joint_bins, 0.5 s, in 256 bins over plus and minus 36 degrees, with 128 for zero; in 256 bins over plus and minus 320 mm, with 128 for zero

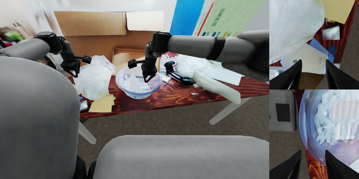R joints -72 29 -64 -105 1 62 -75, 490 -5 222, -1 11 -99, 100 5 0, 41. L joints -47 66 -31 -93 -16 19 -92, 531 413 225, -1 4 -100, -99 -17 1, 40. Torso joints 559. Base. Camera 63 59 572, 70 0 -72, 0 -100 0

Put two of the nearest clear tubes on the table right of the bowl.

128 128 128 128 128 128 128 113 128 128 128 128 128 128 128 113 128 138 129 128
